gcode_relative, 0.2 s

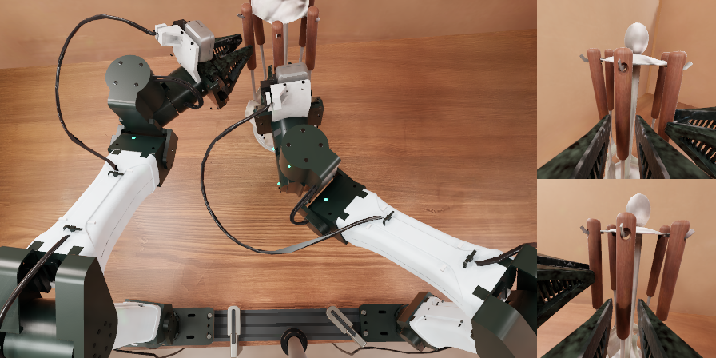R 392 2 321, 99 11 5, 11 -99 3, 29. L 431 65 337, 62 -78 4, -79 -62 2, 29. Camera 50 10 786, 33 3 -94, -2 -100 -4

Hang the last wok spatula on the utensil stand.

T1 G91 G1 X-19.4 Y-2.7 Z-3.5 A-0.3 B0.2 C0.0 S29.7
T2 G91 G1 X-13.5 Y14.0 Z-0.9 A0.0 B0.0 C0.0 S29.2
